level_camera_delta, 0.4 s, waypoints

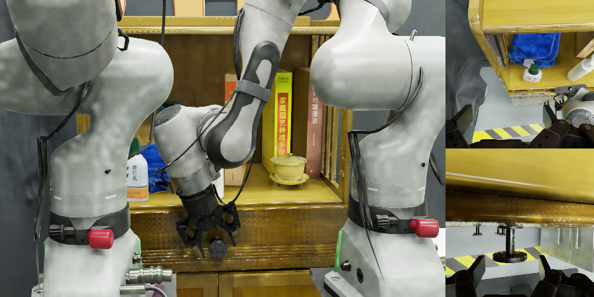R -10 501 1206, 30 93 23, 94 -33 9, 70. L -275 25 1143, -4 87 48, 100 2 4, 88. Camera 416, 0 22 98, 100 0 0

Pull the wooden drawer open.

R499511509503500499501
